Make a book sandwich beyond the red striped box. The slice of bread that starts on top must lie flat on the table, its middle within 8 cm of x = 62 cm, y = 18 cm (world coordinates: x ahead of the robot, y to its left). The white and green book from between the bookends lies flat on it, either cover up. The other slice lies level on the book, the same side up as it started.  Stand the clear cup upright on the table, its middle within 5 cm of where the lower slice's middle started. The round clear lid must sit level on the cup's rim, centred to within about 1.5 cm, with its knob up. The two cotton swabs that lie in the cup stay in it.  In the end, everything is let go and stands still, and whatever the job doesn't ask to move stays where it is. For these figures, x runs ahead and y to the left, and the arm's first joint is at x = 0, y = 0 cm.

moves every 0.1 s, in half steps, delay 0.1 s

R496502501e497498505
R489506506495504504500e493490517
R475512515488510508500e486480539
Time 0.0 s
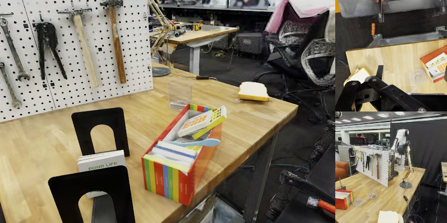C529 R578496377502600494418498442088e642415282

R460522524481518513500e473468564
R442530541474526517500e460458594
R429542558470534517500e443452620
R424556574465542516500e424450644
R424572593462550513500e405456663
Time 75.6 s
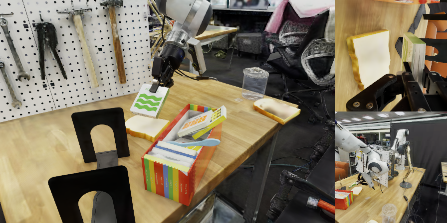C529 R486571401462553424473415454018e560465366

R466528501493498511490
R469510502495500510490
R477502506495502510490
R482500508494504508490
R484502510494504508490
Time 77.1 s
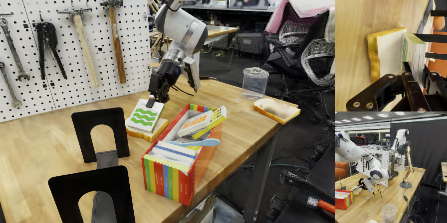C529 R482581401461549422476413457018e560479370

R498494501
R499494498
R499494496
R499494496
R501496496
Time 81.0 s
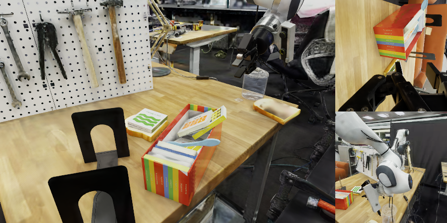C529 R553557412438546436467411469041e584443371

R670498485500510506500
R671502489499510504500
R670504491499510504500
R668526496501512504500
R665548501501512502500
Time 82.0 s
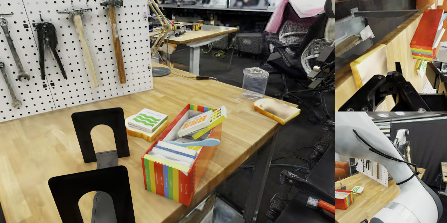C529 R610569409424551459454414478041e605447381

R534576518511516482500
R524552515508508487500
R518536515508502491500
R513526515506498494500
R511522513506498494500
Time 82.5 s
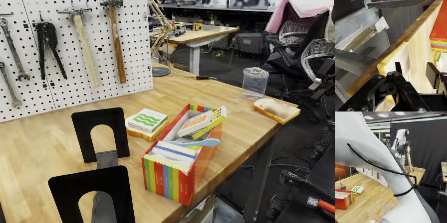C529 R614578410424557468446418481041e605449382

R511522513506498494500
R511522513506498494500
R510518509505496496500
R506514506
R504510505
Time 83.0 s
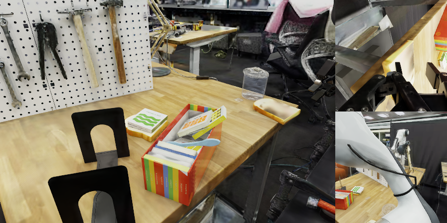C529 R615579411426560470444420479041e604449382

R502508506
R500504506
hold
hold
hold
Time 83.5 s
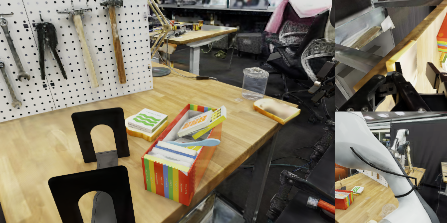C529 R615581412427560469444420477041e604451383

hold
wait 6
R502506499496502512508
R504514501491502522508
R511530502484500539507
R521544506479500551500
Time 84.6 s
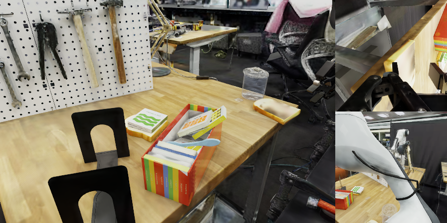C529 R614581412423556468448417479050e607454385

R527556506475498559500
R531564504474496561500
R524560502475492557500
R517554501477490552500
R501544497482488535500
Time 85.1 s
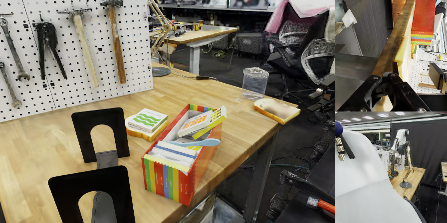C529 R616589413408522467480402491050e627477391

R489536498486488522500
R475520496491488510500
R465506495493490504500
R460494493494492502500
R458492489494494500500
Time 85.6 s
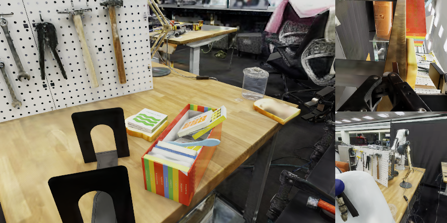C529 R613595413407509464493400495050e634493391

R462490487493496498500
R465488484493498498500
R470486485495500497500
R471484484495502497500
R474480486497504497500
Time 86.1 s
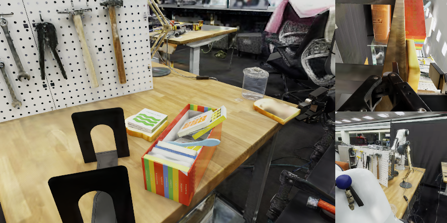C529 R607595412409507460494400496050e630493391

R474480486497504497500
R479482488
R484486491
R487490494
R491492492
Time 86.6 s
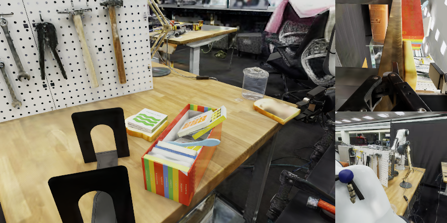C529 R605594411408506460495400497050e628491392

R492492494
R492492494
R492492494
R494494494
R496496495
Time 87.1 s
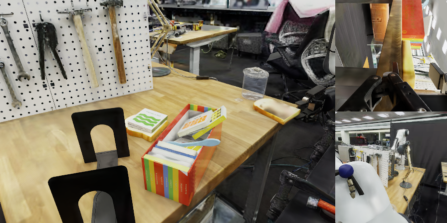C529 R604593411408507461493400497050e627489392

R501500496
R503502497
R504504499
R504504501
R505502503
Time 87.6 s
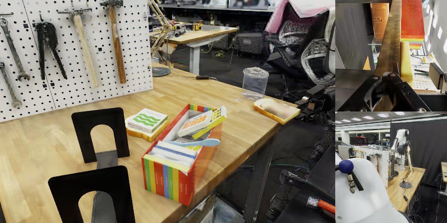C529 R603592410408508462492400498050e626487392

R505502503
R503502503
R503502501
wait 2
R503502501500498500460
R503502501500498500460
R503502501500498500460
R500502500500498500462
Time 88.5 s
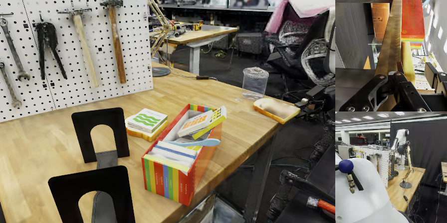C529 R604592410408508462492400497033e626487392

R500502500500498500472
R501502497498500501481
R501502497498500501486
R501502497498500501486
R501502497498500501486
hold
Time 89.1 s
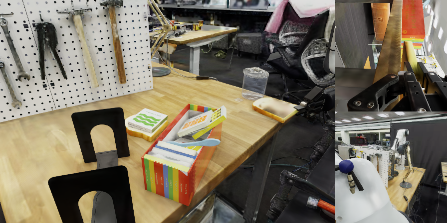C529 R604593410408508462492400497014e626487392

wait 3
R501476497
R501456496499500498490
R499410492501496496490
R494366487502494493490
R484328482505486490490
R471304478508478485490
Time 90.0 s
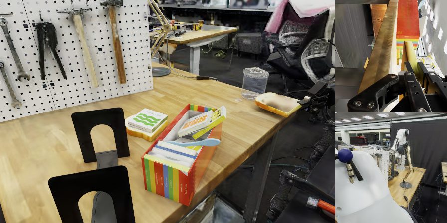C529 R606585411409509460491400497014e624481392

R455298473509472484490
R440300467511470482490
R406328466509472484490
R378356465508474485490
R351406466506474487490
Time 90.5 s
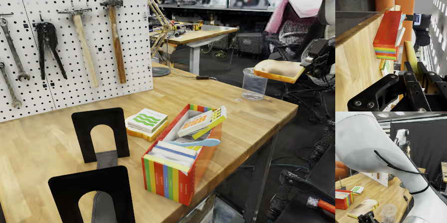C529 R598553411418519446485402488014e611455386

R337450466504474488490
R331484468505474490490
R329500475505476490490
R329506486506480492490
R330504496508482491490
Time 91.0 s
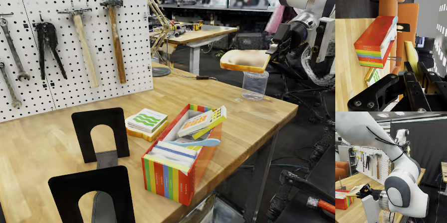C529 R568545408431524432483403483014e596444377

R332502504508482491490
R332500508508480491490
R332504510508480493490
R331510512508478493490
R331520512508478491490
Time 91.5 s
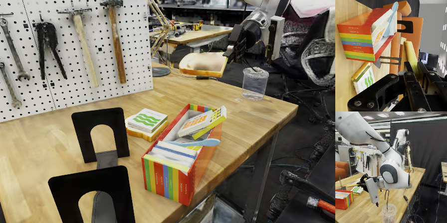C529 R537545407442529424483404477014e584446374

R331530512508478491490
R335550505506480494490
R341568497504482494490
R372596484501488497490
R401618474497494499490
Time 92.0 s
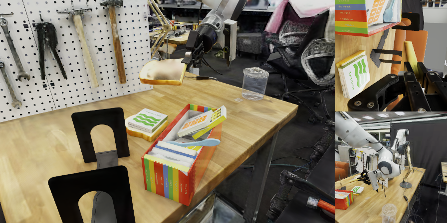C529 R508550406455533417484406471014e574458374

R435620471
R457612472496502501490
R470586480
R475562489499502504490
R478540497
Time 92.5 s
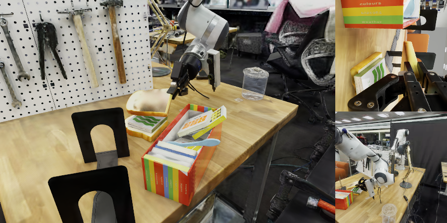C529 R499571398457530415484405474014e568473376

R478526503
R481522506504502505490
R482520508506502504490
R484522508504502505490
R485522507504502505490
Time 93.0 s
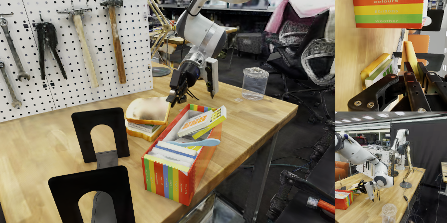C529 R498576398458530414484405475014e568479376

R485516505504504505490
R485510507504504505490
R485504507503504503490
R485502507503504503490
R485502507503504503490
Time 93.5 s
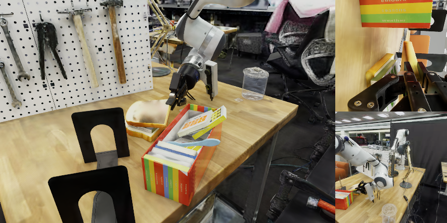C529 R497578398458530414484405474014e568481376

R487504506503504503490
R489502506
R493502504
R497500503
hold
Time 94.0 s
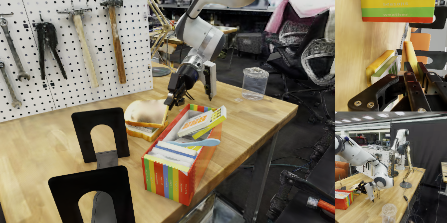C529 R496578398457530415485405473014e568481376

hold
hold
hold
R500500500500500500526
R499500498500500500526
R499500498500500500525
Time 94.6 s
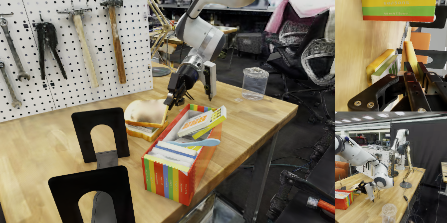C529 R496579399456531415485405473018e568481377

R501498497500500500517
R502506499505500496508
R503514501511500494500
R504520501516500490500
R508524497520498489500
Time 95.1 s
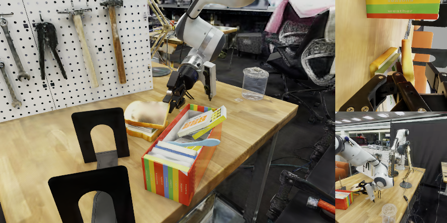C529 R495580400455533417484406471040e568481376

R517518507515496489500
R529508518512496492500
R538498532508496493500
R544494544506496494500
R540468544508494493500
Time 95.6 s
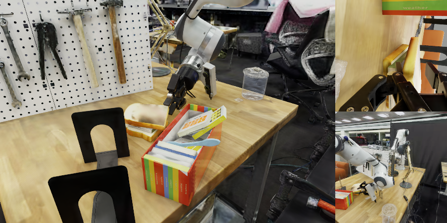C529 R496584404455540420481408465040e567480376

R538446538509494490500
R534424525511492488500
R529406516513492487500
R526412502510492486500
R526424489508494485500
